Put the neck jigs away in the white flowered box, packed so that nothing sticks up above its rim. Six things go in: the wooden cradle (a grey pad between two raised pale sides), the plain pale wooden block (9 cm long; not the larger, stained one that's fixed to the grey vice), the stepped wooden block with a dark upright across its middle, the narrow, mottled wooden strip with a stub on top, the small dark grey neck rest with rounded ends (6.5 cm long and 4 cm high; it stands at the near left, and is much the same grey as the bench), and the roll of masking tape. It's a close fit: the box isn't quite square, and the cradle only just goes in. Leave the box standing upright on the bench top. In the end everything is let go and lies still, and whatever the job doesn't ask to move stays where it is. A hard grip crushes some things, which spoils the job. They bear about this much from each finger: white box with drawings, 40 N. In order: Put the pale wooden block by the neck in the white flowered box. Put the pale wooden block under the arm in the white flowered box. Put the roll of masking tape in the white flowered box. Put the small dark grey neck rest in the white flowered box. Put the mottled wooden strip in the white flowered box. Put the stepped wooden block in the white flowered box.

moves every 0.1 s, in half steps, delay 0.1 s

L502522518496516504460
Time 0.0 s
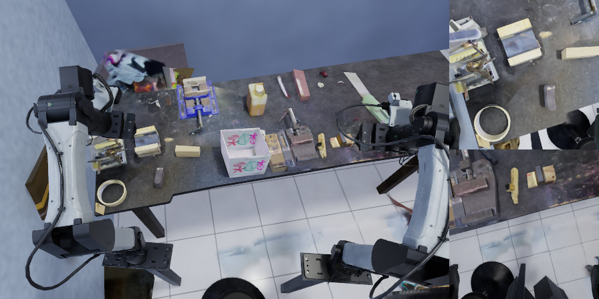C559 R599654351502588548600503492098 L423656364504589545600500490098

L503542536491530509460
L505558553487544511470
L509564557487552513488
L513560555491558511494
L513558553491560509500
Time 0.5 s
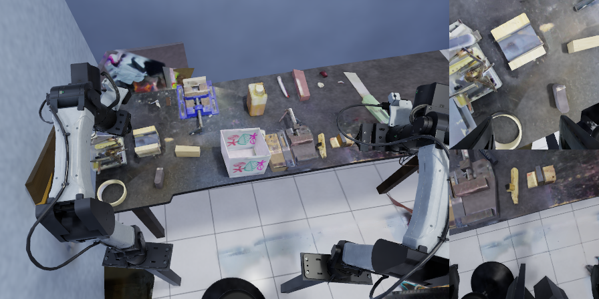C559 R599654351502588548600503492098 L422668373506593535595505470048

L517558554491562507500
L517558558493564505500
L519552562498564504500
L520544564500564502500
L520538568502564500500
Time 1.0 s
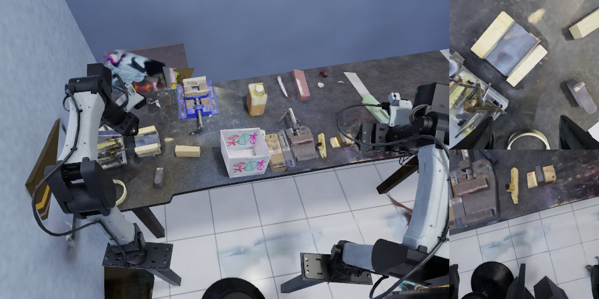C559 R599654351502588548600503492098 L423682382512597522581503442048

L522538570504564498500
L522540568504566496500
L524542568505566494500
L522522550508550495500
L522518544507546493500
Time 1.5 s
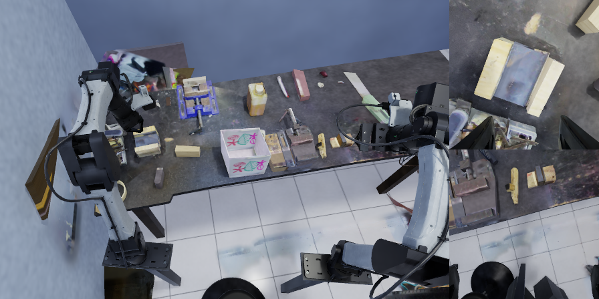C559 R599654351502588548600503492098 L423694394517598512557500418048

L522514542507544493500
L522520546507542493500
L521516530503532492500
L522508526505528492500
L522502528507526493500
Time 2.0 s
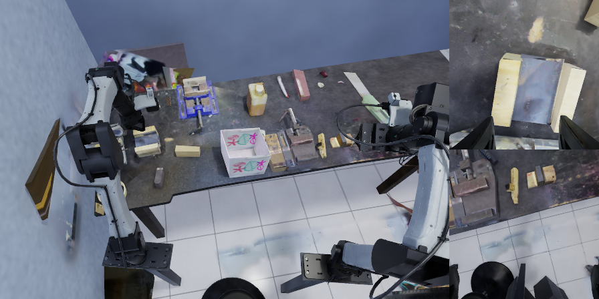C559 R599654351502588548600503492098 L424700400521598507538499408048

L522504528505524492500
L520508524503522492500
L520506522505520492500
L520504520505520492500
L520502522505520492500
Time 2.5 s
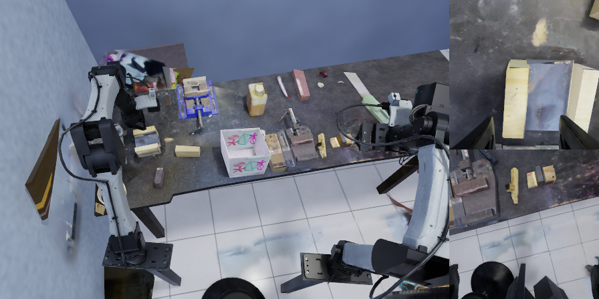C559 R599654351502588548600503492098 L424703403522597505529499404048

L520502522503518492500
L521500516503514492500
L519496512505512492500
L519492510505508492500
L519492510505508492500
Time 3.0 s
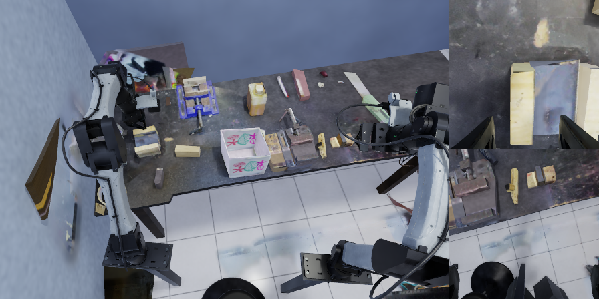C559 R599654351502588548600503492098 L424705405523597503523498403048

L519492510505506494500
L519492510505506494500
L515492507505504494500
L510496505
L504498502
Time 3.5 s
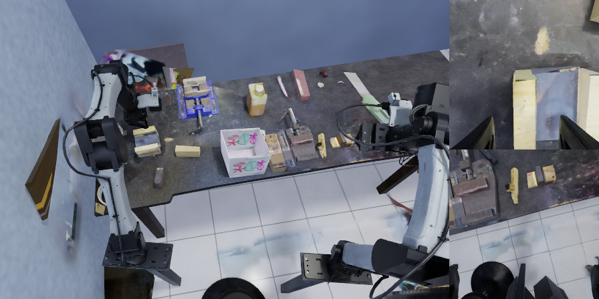C559 R599654351502588548600503492098 L426704406526597505520499402048

hold
hold
hold
L500524504
L502542502500502502500
L503556494
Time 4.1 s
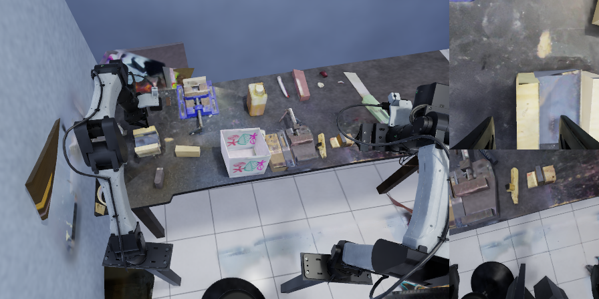C559 R599654351502588548600503492098 L427706407526596507520502402048

L503556486492502499500
L501542488494500499500
L501538488494500499500
L501536488494500499500
L501536488494500499500
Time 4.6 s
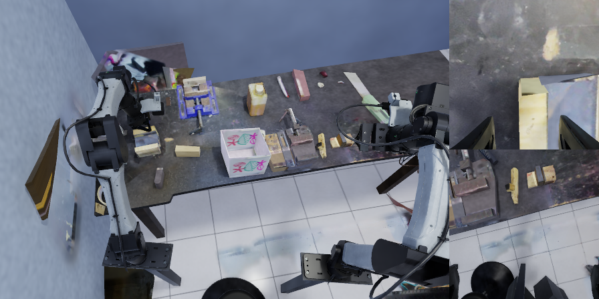C559 R599654351502588548600503492098 L427712407527596506519501402048

L501536488494500499500
L501536486494500501500
L501536486492500499500
L501532486492500499500
L501530486494500501500
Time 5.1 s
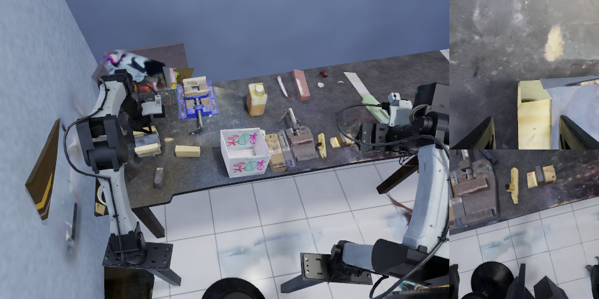C559 R599654351502588548600503492098 L427715407527596506519501402048

L501526486
L501520486
L501514488
L499514488
L499514488
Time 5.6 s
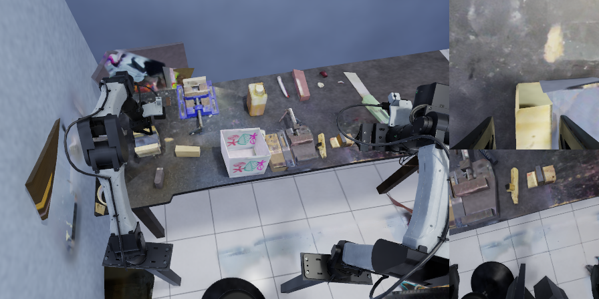C559 R599654351502588548600503492098 L427717407527596505519500402048

L499510492
L498504496
hold
L498502498500500500460
L496500498500500500460
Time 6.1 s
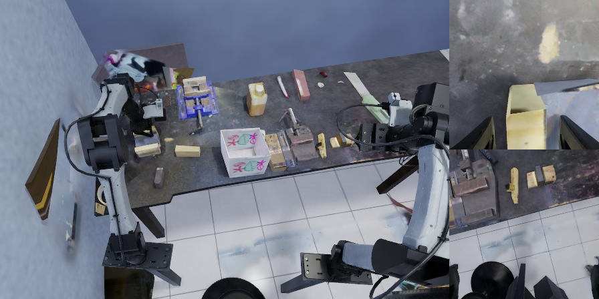C559 R599654351502588548600503492098 L428719406527596504519498402036

L496498500500500502475
L496498500500500500476
L498498500500500500476
L498498500500500500476
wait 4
L498464502500494502490
L498428502500490502490
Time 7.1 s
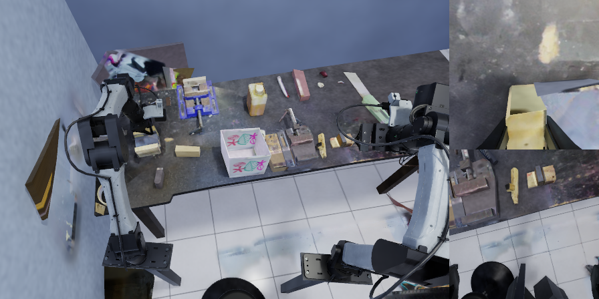C559 R599654351502588548600503492098 L428719405527596503519498402025

L499386508504474504490
L500360520510460505490
L519360512512450505490
L538360505514446505490
L561380491510446503490
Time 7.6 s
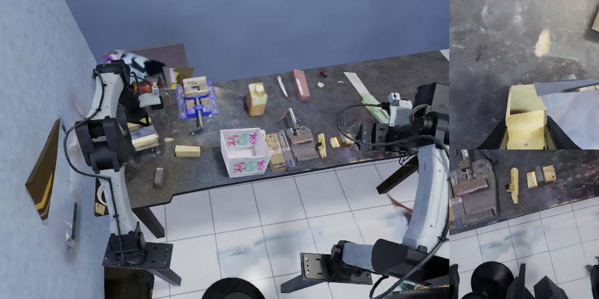C559 R599654351502588548600503492098 L428701405522597505538496407025

L574394484512448501490
L566412484510454499490
L566426476508454499490
L567440472504452498490
L567446472504454498490
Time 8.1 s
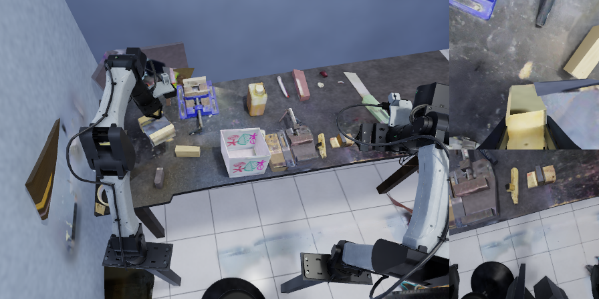C559 R599654351502588548600503492098 L442689402519598511557498418025

L571444474508454499490
L571440472508452499490
L567440474508454497490
L569440472510452497490
L569440472510452497490
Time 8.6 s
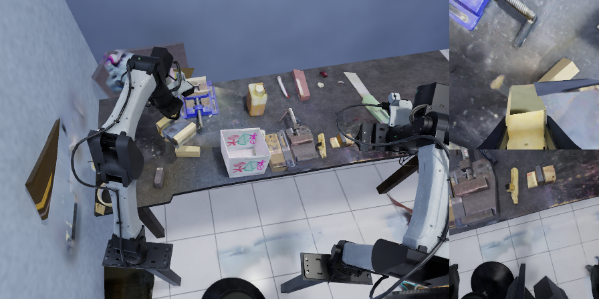C559 R599654351502588548600503492098 L457684397514598514574499432025

L565438472510454495490
L567438474513452493490
L568436476515450493490
L564438476517452493490
L568442476517452491490
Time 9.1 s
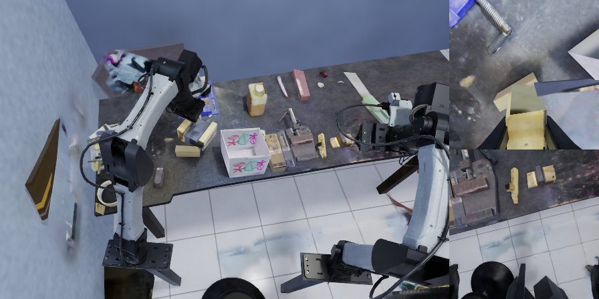C559 R599654351502588548600503492098 L475681390509598518588500452025

L568450476517450491490
L564452480517452491490
L566464480515452491490
L566474482513452491490
L564486486511454493490
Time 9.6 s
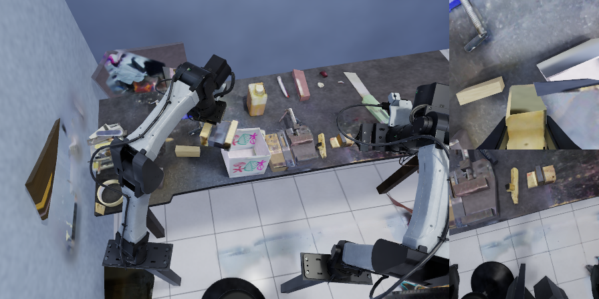C559 R599654351502588548600503492098 L490676384507596527596500473025

L543492492507464495490
L534492497508468495490
L530486501510470495490
L532484497510474495490
L530486497508478495490
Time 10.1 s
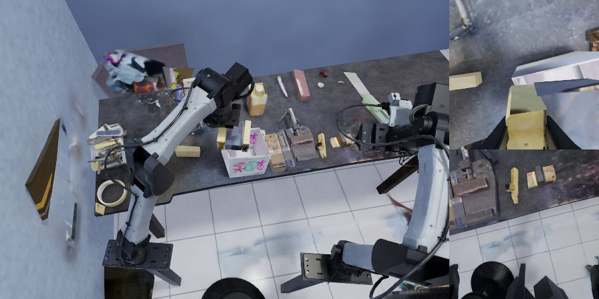C559 R599654351502588548600503492098 L498677382504596528599499488025

L524488498508480495490
L520486502508482497490
L518486502508482497490
L520486502508484497490
L520486500508486497490
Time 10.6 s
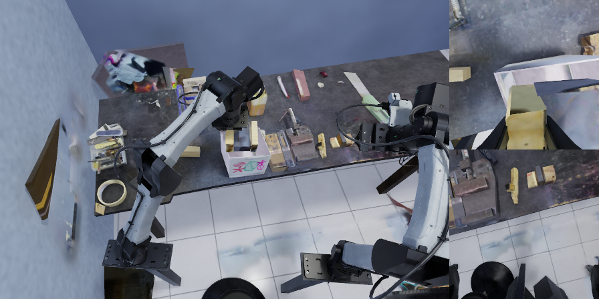C559 R599654351502588548600503492098 L503678380503595530600498496025

L516486501508488497490
L510486503508490497490
L504484504508492497490
L503484506508492497490
L504486504508494499490
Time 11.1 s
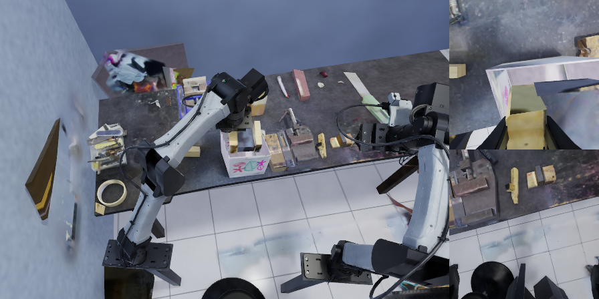C559 R599654351502588548600503492098 L505678379502595530600498499025

L504484504506494499490
L504486504506496497490
L500492504
L500496502
L496498498
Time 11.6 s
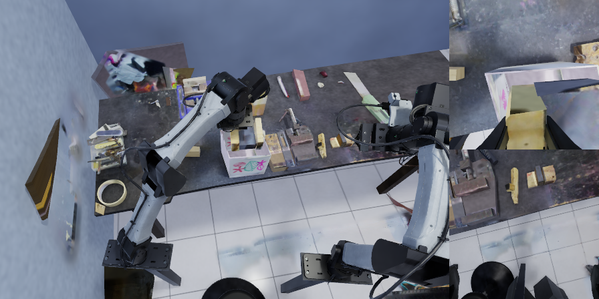C559 R599654351502588548600503492098 L506676380503594533600497502025

L496498498
L498498496
L498496498
L498494498
L498494498
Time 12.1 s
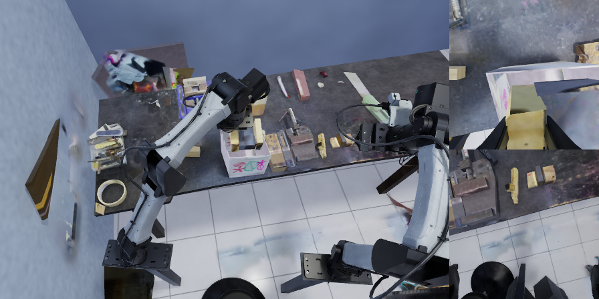C559 R599654351502588548600503492098 L505677380502594533600498502025

L500492498
L500486498
L500486500
L500488500
L500490500
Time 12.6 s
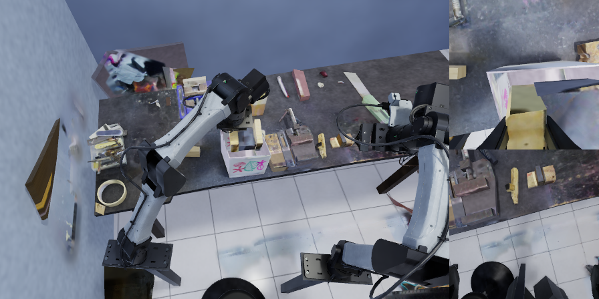C559 R599654351502588548600503492098 L505677380501594533600498502025

L502494500
hold
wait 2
L506520503498498504490
L510544501495498508490
L508570503493496513490
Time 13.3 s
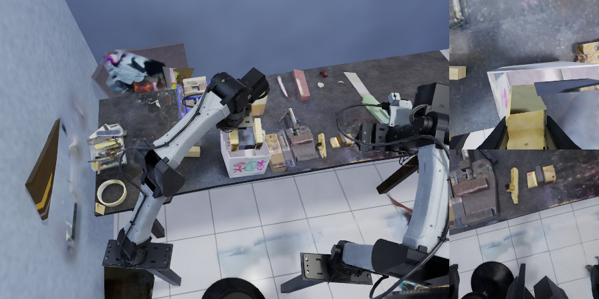C559 R599654351502588548600503492098 L505676380503594534600497502025

L504596502488494519490
L496610500484492525490
L496618504484490527490
L500628504485488531490
L498628502487486531490
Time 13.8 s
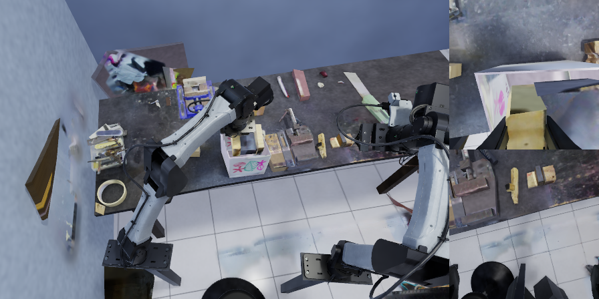C559 R599654351502588548600503492098 L507686380496595531600503505025

L496604500492488527490
L494590499494488524490
L492582501496490524490
L492584499494490524490
L492584499494492524490
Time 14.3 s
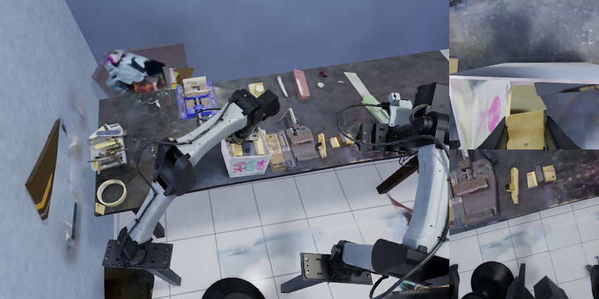C559 R599654351502588548600503492098 L508697380485595528599512510025

L492574499494492520490
L490562499494494518490
L490560499494494518490
L490562499494494518490
L492562499494494518490
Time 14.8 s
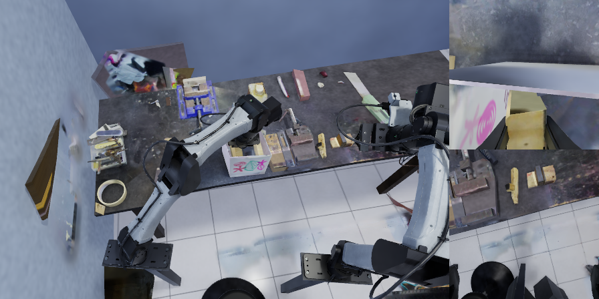C559 R599654351502588548600503492098 L508703380480594527598517514025

L492556499494494518490
L494548501497496514490
L492542499497498514490
L490538499495498512490
L490538499495498514490
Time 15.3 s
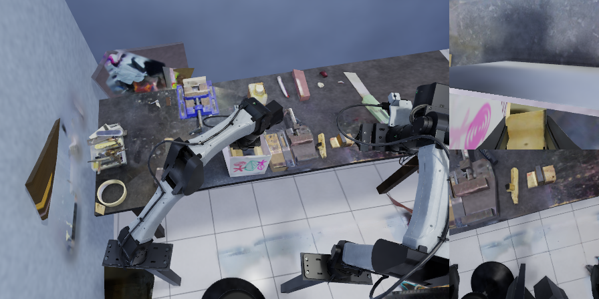C559 R599654351502588548600503492098 L509706380477594527597519515025

L490538499495498512490
L492538499495498512490
L490534497495498510490
L492524497497500508490
L494510497
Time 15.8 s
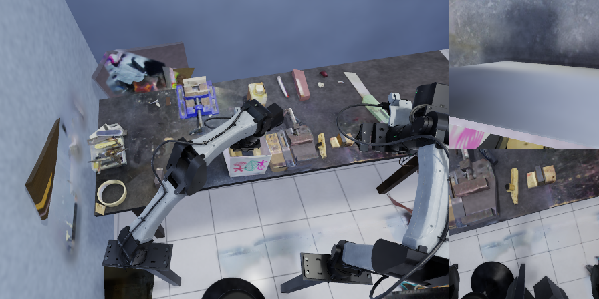C559 R599654351502588548600503492098 L508709381474593525596523516025

L494506497
L496506498
L496506498
L498504498
hold
